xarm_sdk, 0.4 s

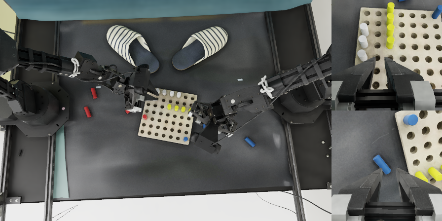R -95 -114 66, -9 17 -98, 50 86 10, 19. L 13 50 72, -17 -74 -65, -98 21 2, 12. Camera -219 23 875, 22 -1 -98, -5 -100 0
right.set_servo_cartesian([-95.0, -114.3, 66.0, 174.1, -9.3, 150.8])
right.set_gripper_position(253)
left.set_servo_cartesian([12.9, 50.4, 71.9, 178.6, -49.2, -101.1])
left.set_gripper_position(157)

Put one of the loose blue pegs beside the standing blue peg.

right.set_servo_cartesian([-105.0, -125.5, 67.4, 178.0, 25.3, 181.0])
right.set_gripper_position(393)
left.set_servo_cartesian([10.6, 67.4, 62.8, 179.8, -48.4, -103.1])
left.set_gripper_position(108)
